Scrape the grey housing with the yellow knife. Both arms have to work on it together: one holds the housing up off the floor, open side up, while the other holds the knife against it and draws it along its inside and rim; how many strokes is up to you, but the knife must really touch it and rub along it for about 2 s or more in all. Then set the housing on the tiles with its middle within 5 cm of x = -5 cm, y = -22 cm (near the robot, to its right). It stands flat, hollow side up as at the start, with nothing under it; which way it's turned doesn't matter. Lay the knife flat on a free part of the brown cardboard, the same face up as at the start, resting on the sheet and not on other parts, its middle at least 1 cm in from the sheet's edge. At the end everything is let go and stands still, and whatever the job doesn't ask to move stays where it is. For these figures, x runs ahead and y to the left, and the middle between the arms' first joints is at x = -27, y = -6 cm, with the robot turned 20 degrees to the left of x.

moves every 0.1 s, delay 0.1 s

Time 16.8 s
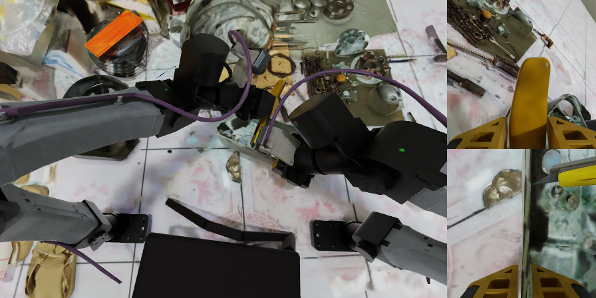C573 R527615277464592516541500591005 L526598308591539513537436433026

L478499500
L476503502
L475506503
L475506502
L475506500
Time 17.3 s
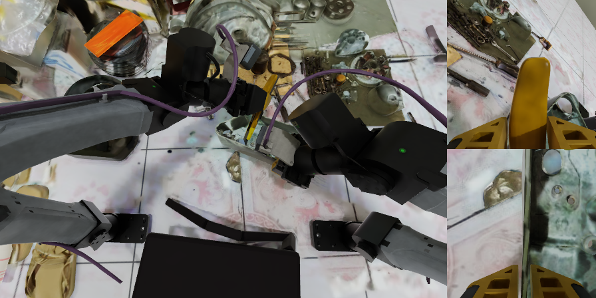C573 R527615277464592516541500591005 L521596310592537513536436432026

L474506499
L475507498499501502490
L475508498498501503490
L489508502498501503490
L502507507498501503490
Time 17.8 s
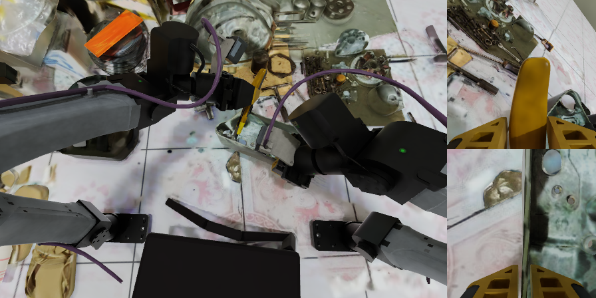C573 R527615277464592516541500591005 L515596313592536514536436432026

L519506499498501503490
L531506492498501502490
L531511485497500503490
L524515483497498503490
L516514489499495503490
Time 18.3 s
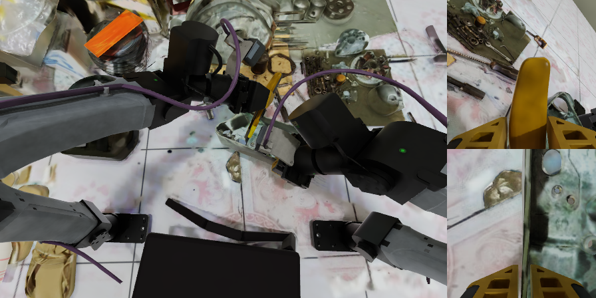C573 R527615277464592516541500591005 L525596307593537508532436430026

L502511496500494502490
L491512498500494502490
L482513502499495502490
L478512505499496503490
L476507505499497502490
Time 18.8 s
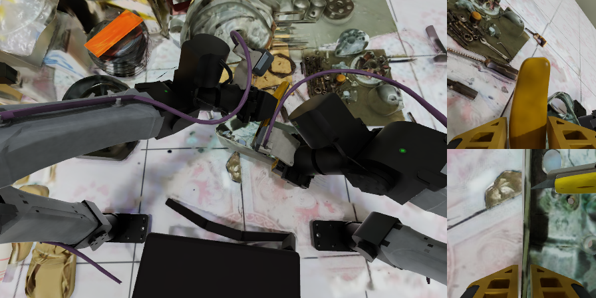C573 R527615277463592516540501592005 L526598306592537511534436431026

L474504506499498502490
L473504504
L473505503
L472507501
L472509500498501503490
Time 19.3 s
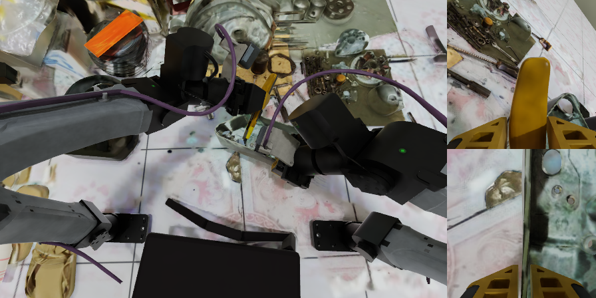C573 R527615277463592516540501592005 L521596310592536513535436431026

L473509499498501503490
L474509498498501503490
L489508501498501503490
L502506505498501503490
L519506497498501502490
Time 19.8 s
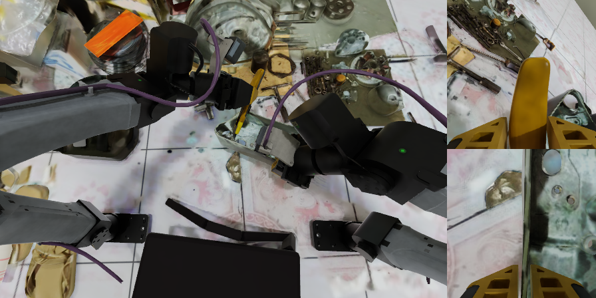C573 R527615277463592516540501592005 L515596313592537514536436432026

L530506492
L532511485498500503490
L525513485498498503490
L517511490500495502490
L502509497500494501490
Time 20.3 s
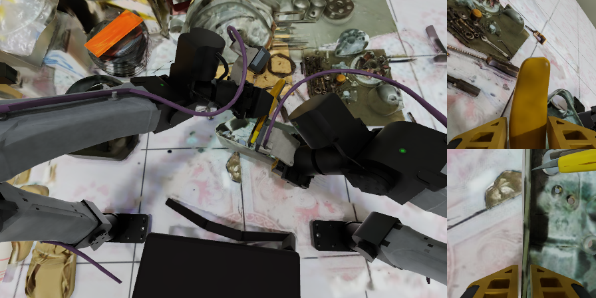C573 R527615277463592516540500592005 L527597306592538508532436430026

L492510499500494501490
L483513504499495502490
L478512506499495503490
L475508506499496502490
L473506507499497502490
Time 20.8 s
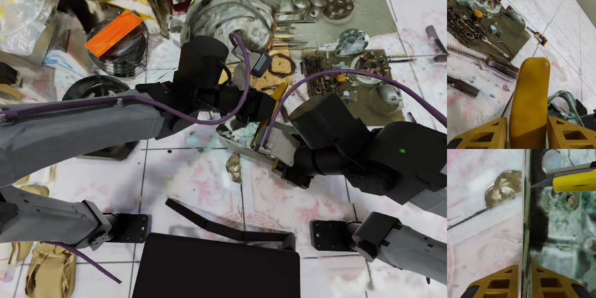C573 R527615277463592516540500592005 L525599307592538511534436431026

L472503506
L474502504
L473505501
L473508500499501503490
L473509499498501503490
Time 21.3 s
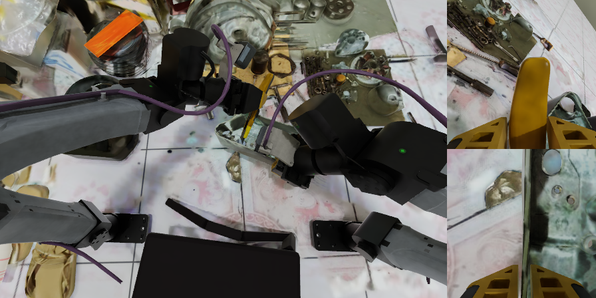C573 R527615277463592516540500592005 L519597311592536514535436432026

L474509499498501503490
L486502504498501503490
L497495509498502503490
L508483504499502502490
L514474500
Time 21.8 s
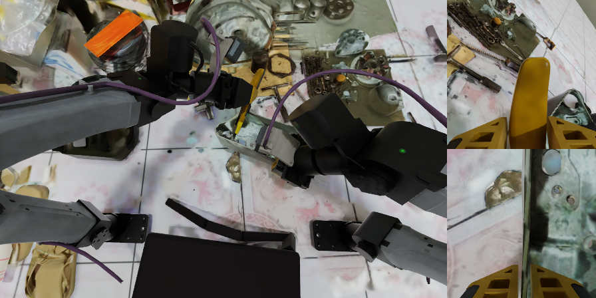C573 R527615277463592516540500592005 L517593315592536514535436431026

L511485486498500503490
L509494473495500505490
L502506471495498505490
L495509475497496504490
L488518486498495504490
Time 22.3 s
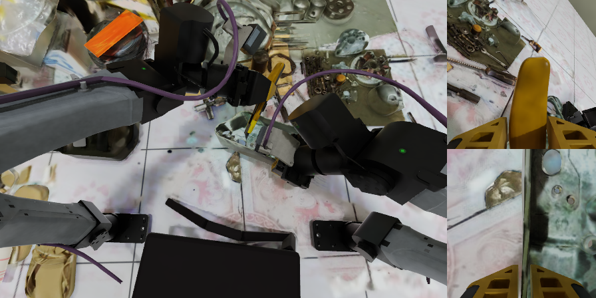C573 R527615277463592516540500592005 L522587308593535509531436429026

L487526494498495504490
L486522502499495503490
L484515506500495501490
L483509508501496501490
L480510508500496501490
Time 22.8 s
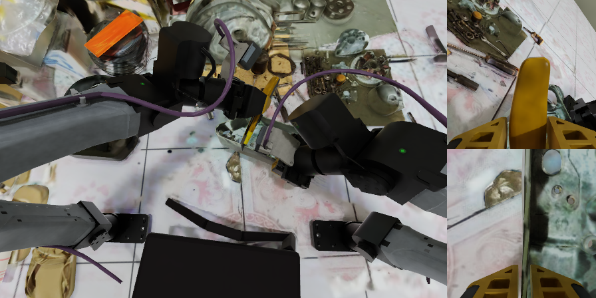C573 R527615277464592516540500591005 L520592305592537509533435431026

L478510508500497502490
L478509505
L478508502
L478508500
L478508499
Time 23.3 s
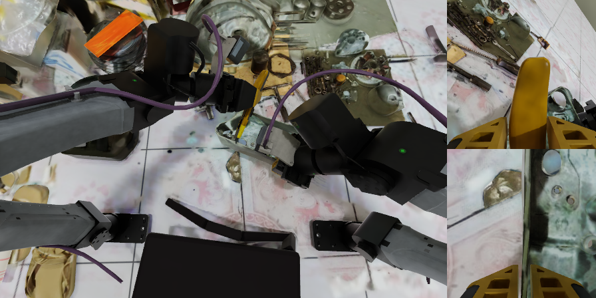C573 R527615277464592516541500591005 L516592309592537513535435432026

L479508499
L482494499
L485480500
L488480498
L491482498
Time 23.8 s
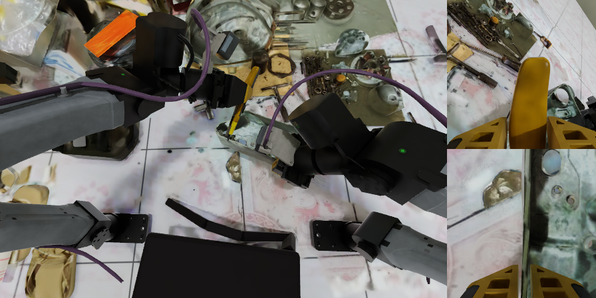C573 R527615277464592516541500591005 L512591311592538513536435433026

L491493496
L491502496
L492502497
L492501498
L493499498
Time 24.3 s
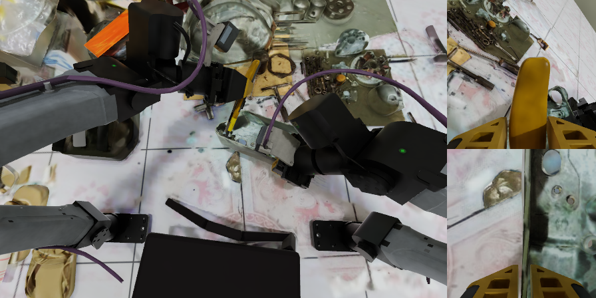C573 R527615277464592516541500591005 L511588311592538512536436432026

L496498498
L498499498
L499502499
L500503500
L500502500
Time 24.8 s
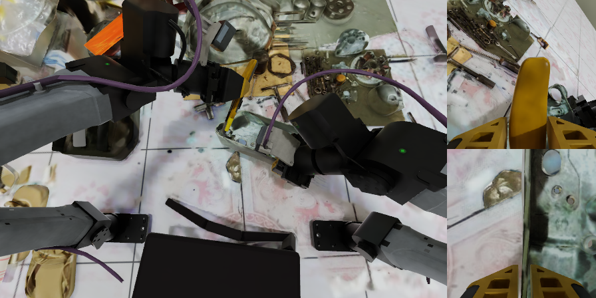C573 R527615277464592516540500591005 L510587311592538512536436432026

L500502500
L500502500
L500502500
L500502500
L500502500
L500502500
L499502502501501502490
L499502504501501504490
R502500500 L498501510504504508490
R504500499 L498498516506507512490
R509501497500499500497 L498499523509509516490
R515502495500498500497 L496508523508511520490
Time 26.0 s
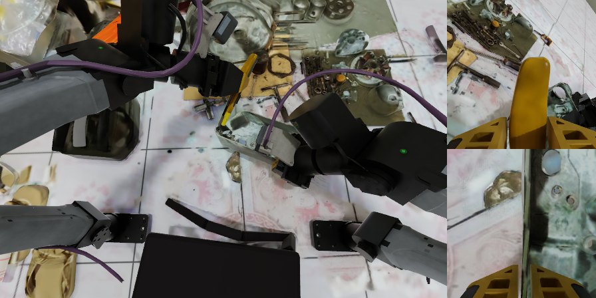C573 R527614277463591517541500591005 L509584314590543511537442427026

R523506491499497499497 L493520520507512524490
R531512486498495497497 L490526519507512526490
R537519479496493495497 L488531519507512528490
R541523474494492493497 L486534520508511528490
R540524472493491493497 L486540520508511529490
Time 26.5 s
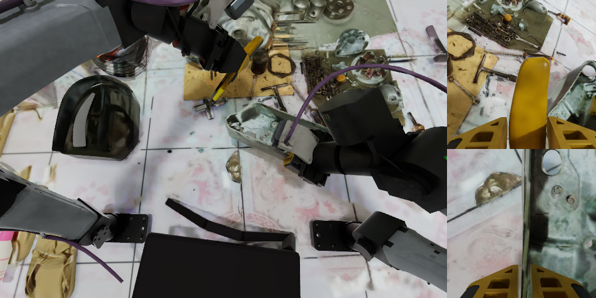C573 R536611278459588522542496591005 L509584325578562506535464413026

R538522471493490494497 L484545520508511529490
R537522471493489495497 L484549521507511529490
R535522469492488496497 L484552521508512529490
R534522468492488497497 L484553521508512529490
R532522466491487497497 L484552521508512529490
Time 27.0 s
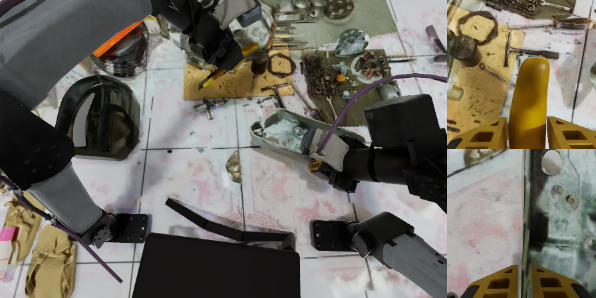C573 R550613276462589523540493592005 L506596334559580506529485406026

R527525465490487498497 L485551520509512528490
R521527465490486500497 L485551520509512528490
R512530466489487501497 L486551520509512529490
R506530467489488503497 L488551520509513529490
R500530470489489504497 L489554517507512528490
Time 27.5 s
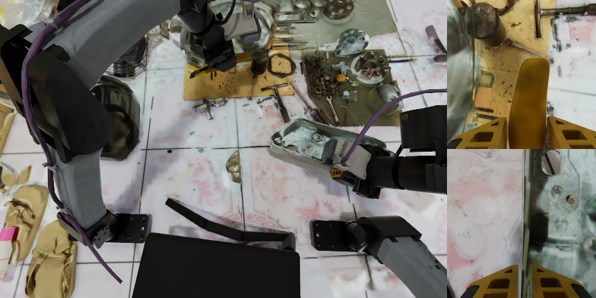C573 R562618272466591522535491593005 L502610345538592512518506402026

R497530472490491505497 L488558513505511527490
R494525475490492505497 L489546506503508521490
R492524478491494505497 L491544502501506517490
R491522482492495506497 L493540500500504513490
R491523482491496506497 L495544499499503512490
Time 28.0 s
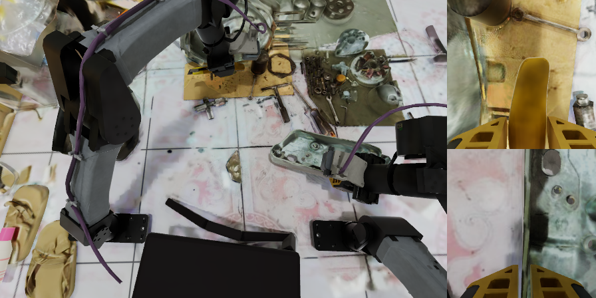C573 R563624270466592519530491595005 L500621349523596516507514401026

R491520481491496506497 L497543498498502511490
R491519481490497506497 L497545496497502510490
R491518481490497506497 L498541495497501509490
R491519480490497506497 L498539495497501508490
R491519479489497506497 L498538495497501508490
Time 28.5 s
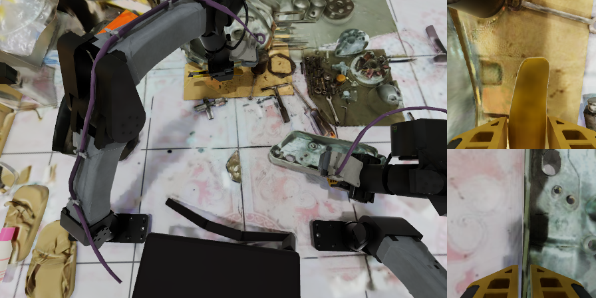C573 R563626271466592520529491595005 L500627350520597515506514401026

R491518478489497506497 L497538494497501508490
R491518478489497506497 L497537493497501508490
R491518478490497506497 L497536493497501508490
R491518478490497506497 L497536494497501508490
R491516478489497506497 L497534494497501508490
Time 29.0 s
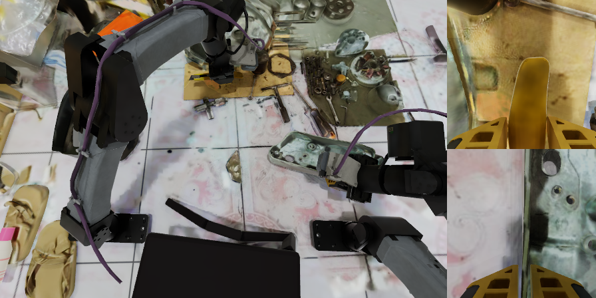C573 R563628271466592520529491595005 L500631350519597514505514401026

R491515478489497506497 L497532493496501508490
R491514478489497506497 L496529492496501508490
R491513478490497506497 L496527492497501508490
R491513478489497506497 L497524493497501507490
R492511479490497505497 L497523493497501507490
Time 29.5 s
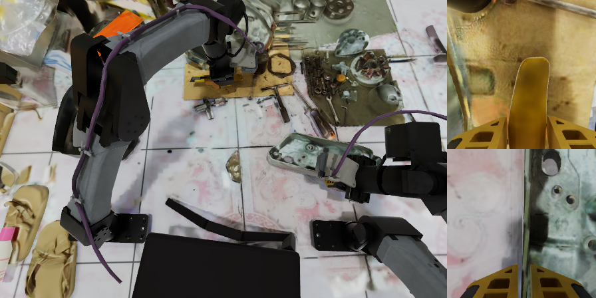C573 R562630269464592517528494596005 L500634350518597514505513401026

R494507485493498504497 L497521493497501506490
R496503489495499503497 L497515495498500505490
R498501492496500502497 L497505497
R499501493497500501497 L497502498
R499501494 L498502498
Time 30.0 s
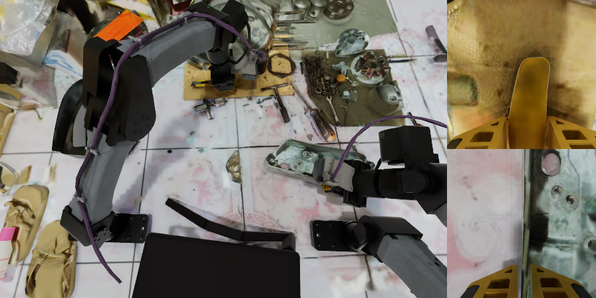C573 R561632267461591513527498596005 L500639349514598512504511401026

R499501494 L498501498
R500501495 L499501499
R500501496 L499501499
R500501496 L499501499
R500501496 L499501499
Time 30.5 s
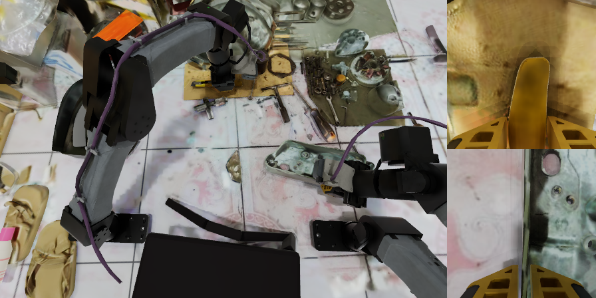C573 R561632267460591512526498597005 L500639349514598512503511401026

R500501496 L499501499
R500501497 L499501499
R500501498 L499501499
L499501499
L499501499
L499501499
R500501499499501500537 L499501499499500500520
R500501499499501500537 L499501499499500500520
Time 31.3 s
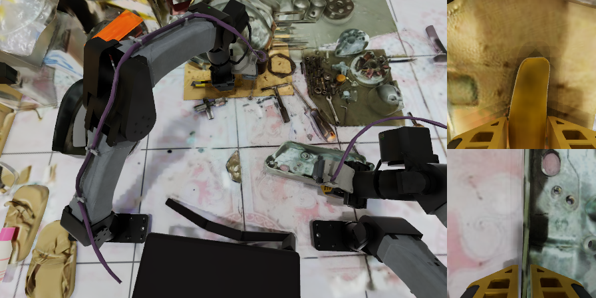C573 R561632266460591512526499597010 L500639349513598512503512401027

R501501499499501499525 L499501499499500500517
R504502499499501497500
R504502499499501497500
R504502500499500497500
R504502500499500497500
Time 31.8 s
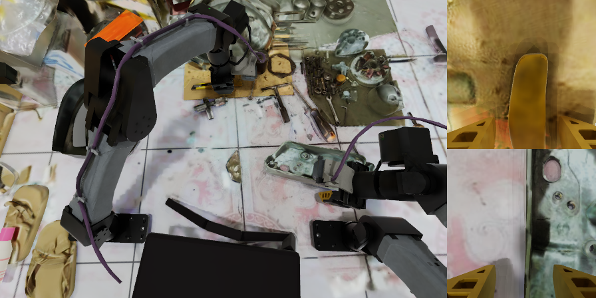C573 R560631266457590511527500596040 L499640349512599512503512401045

R504500500500500497500 L501495499
R504498500 L501492500
R503492500 L501485500
R503486501 L502477501
R502477503 L504467503502500497500
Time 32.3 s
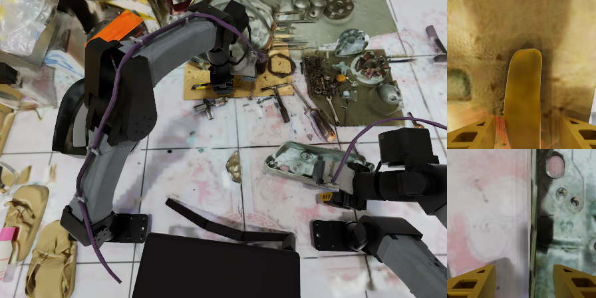C573 R560631265459590510527502596040 L498639348511599510503510401045

R502469506 L503460502502500497500
R502462506 L500452499
R502458504 L498447494
R502457501 L491445485
R502456500 L485441477
